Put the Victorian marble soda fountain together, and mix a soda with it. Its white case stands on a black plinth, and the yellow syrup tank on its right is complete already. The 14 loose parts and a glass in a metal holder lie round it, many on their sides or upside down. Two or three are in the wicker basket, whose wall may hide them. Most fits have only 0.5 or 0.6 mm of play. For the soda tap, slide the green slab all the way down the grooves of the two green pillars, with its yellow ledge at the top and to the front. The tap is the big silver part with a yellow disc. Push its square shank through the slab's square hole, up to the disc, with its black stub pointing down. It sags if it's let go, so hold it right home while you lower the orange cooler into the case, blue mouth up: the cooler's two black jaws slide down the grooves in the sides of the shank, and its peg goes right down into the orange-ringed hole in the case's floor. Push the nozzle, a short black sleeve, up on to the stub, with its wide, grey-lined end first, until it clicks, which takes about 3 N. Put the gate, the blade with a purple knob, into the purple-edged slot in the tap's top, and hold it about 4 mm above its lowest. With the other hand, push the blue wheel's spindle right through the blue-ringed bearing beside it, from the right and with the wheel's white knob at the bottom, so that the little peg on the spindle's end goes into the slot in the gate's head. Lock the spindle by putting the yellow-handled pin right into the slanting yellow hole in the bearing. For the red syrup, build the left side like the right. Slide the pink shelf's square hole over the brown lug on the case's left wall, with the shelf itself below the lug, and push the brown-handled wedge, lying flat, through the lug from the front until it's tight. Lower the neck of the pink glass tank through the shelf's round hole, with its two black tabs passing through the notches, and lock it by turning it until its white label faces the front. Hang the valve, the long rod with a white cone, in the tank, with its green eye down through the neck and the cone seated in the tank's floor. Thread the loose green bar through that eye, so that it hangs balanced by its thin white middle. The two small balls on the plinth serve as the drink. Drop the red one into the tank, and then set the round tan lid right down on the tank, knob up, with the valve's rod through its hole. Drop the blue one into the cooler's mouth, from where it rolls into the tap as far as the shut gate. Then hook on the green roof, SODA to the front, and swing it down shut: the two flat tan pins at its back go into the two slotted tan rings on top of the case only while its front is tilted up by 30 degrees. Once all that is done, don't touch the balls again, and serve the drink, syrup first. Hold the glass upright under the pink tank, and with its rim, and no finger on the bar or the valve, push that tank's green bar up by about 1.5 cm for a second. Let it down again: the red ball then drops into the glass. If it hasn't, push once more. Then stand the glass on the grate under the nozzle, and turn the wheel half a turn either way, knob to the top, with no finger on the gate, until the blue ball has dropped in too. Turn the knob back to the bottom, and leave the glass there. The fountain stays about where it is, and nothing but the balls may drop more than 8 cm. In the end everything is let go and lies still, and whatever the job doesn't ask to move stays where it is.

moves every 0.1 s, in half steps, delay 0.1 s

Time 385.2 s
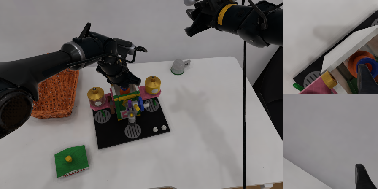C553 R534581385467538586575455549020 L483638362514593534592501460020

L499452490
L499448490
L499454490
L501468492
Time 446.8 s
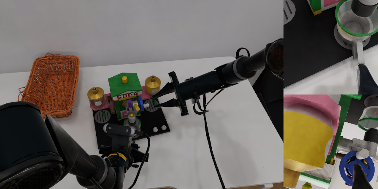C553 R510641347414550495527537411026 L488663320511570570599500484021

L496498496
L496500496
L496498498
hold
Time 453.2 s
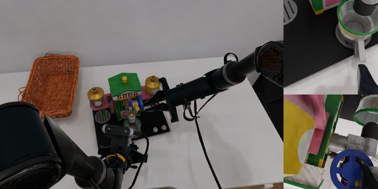C553 R502642342414551494527535411011 L488663319511570570599500484021

R500468502
R499466506
R499468506
R499468510502502502500
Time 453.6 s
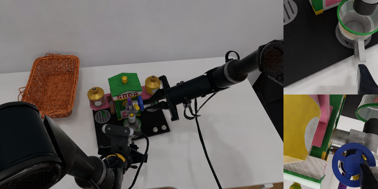C553 R502640342414551495527536411011 L488663319511570570599500484021

R499468514
R499472514
R501476514
R501476514
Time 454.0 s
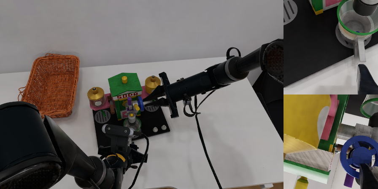C553 R501638344414551496526536410011 L488663319511570570599500484021

R501478512504500500500
R501480514
R502482518
R500482516
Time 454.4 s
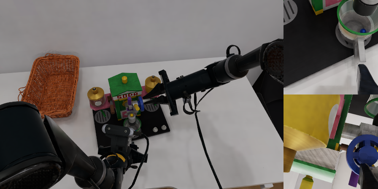C553 R501637345414551496525536410011 L488663319511570570599500484021

R500484516
R500488516502500500500
R499492510
R498494500500496500500
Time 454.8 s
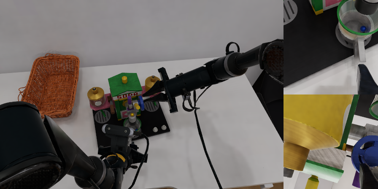C553 R501636347415552496526536411011 L488663319511570570599500484021

R496494498
R496496496
R497500490500496502500
R499500492
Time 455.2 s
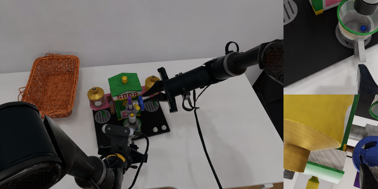C553 R501637347415552496527536411011 L488663319511570570599500484021

R499498494
R501498494
R501498494
R499496494
R499496494
R501498494
R501498494
R500498496
R500498496
R500498496
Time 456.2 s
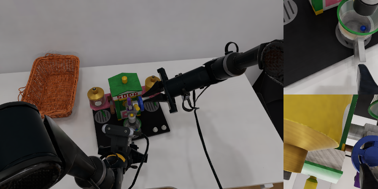C553 R501637346415552495527536411011 L488663319511570570599500484021

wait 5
R498500496500498500500
R499500490498496500500
R499502486
R502506482498496498500
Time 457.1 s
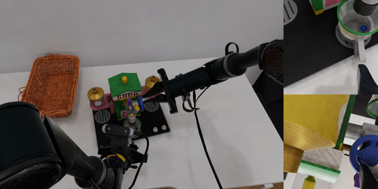C553 R501637346415552494528536411011 L488663319511570570599500484021

R502506480498496498500
R502508480
R504510480
R506510483500498496500
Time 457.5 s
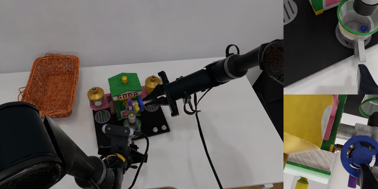C553 R502638343415552492529534410011 L488663319511570570599500484021

R507506489
R507508489
R507510487
R508512485
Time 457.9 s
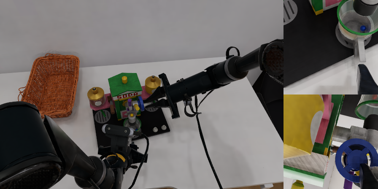C553 R502639342415552493528534410011 L488663319511570570599500484021

R508516485500498498500
R507518487
R507520487500498496500
R507524489
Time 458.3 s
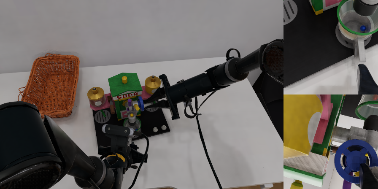C553 R502639342415552494528535411011 L488663319511570570599500484021

R509530491498500496500
R509528491
R509530495
R506530501498502496500
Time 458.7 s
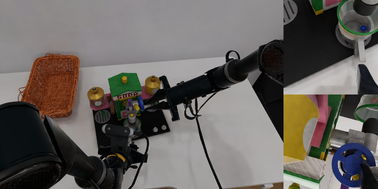C553 R502641342415552494528536411011 L488663319511570570599500484021

R506528501
R505524507
R503524510502502496500
R503522510
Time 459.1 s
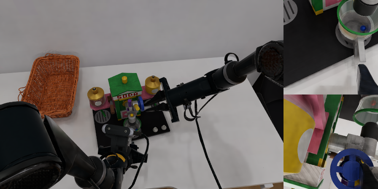C553 R502643342414551494527535411011 L488663319511570570599500484021

R501520514
R498518518
R498516516500502498500
R496514518
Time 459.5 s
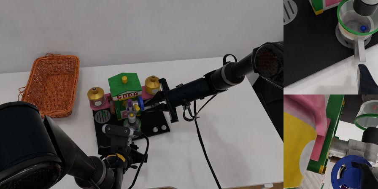C553 R502644343414551494527536411011 L488663319511570570599500484021

R494510519500500498500
R494508521
R492506519
R495504514
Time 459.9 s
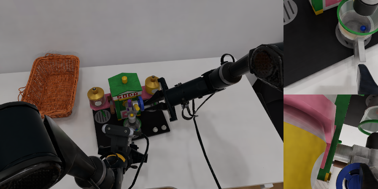C553 R501646345414551494528536411011 L488663319511570570599500484021

R495502510
R497502508
R497502508
R497502508
R497502506
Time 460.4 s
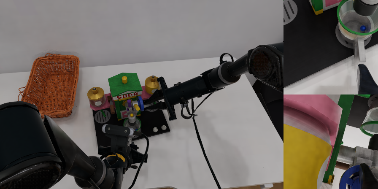C553 R501646346414551494528536411011 L488663319511570570599500484021

R498502504
R500500504
hold
hold
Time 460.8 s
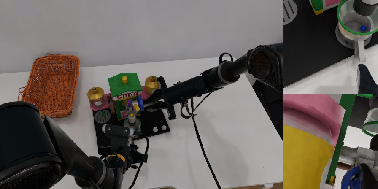C553 R501646346415552494528536411011 L488663319511570570599500484021

hold
hold
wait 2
R500502500500498500516
R500502500500498500516
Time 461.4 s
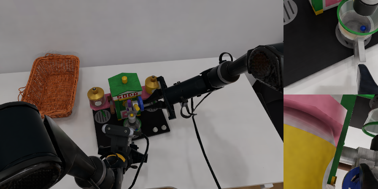C553 R501646346415552494528536411014 L488663319511570570599500484021

R512496501500500500509
R524492500
R542482498
R559468498
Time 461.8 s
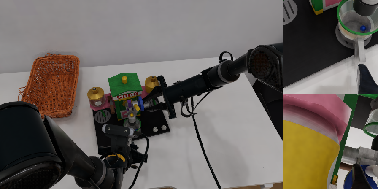C553 R502646347415552494529536411026 L488663319511570570599500484021

R555468498
R545472497
R527484493
R515490491
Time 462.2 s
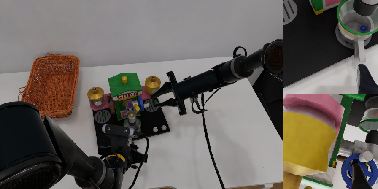C553 R509641348415552495528537411026 L488663319511570570599500484021

R507494493
R505496494
R507494495
R505494494
R504496496
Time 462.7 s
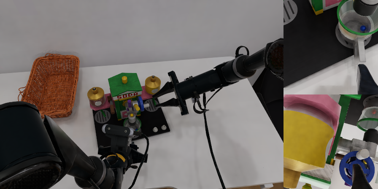C553 R510641347415552494528536411026 L488663319511570570599500484021

R504498498
hold
hold
hold
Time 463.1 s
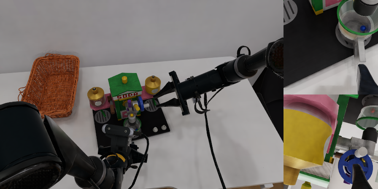C553 R511640347415552494528536411026 L488663319511570570599500484021

hold
hold
hold
hold
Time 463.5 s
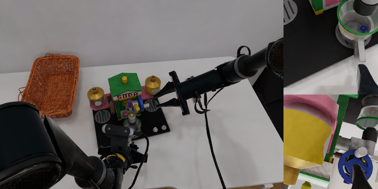C553 R511640347415552494528536411026 L488663319511570570599500484021

hold
hold
hold
hold
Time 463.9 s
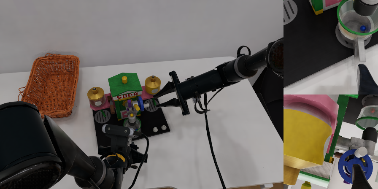C553 R511640347415552494528536411026 L488663319511570570599500484021

hold
hold
hold
hold
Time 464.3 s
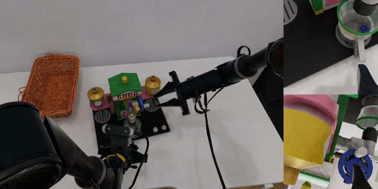C553 R511640347415552494528536411026 L488663319511570570599500484021

done
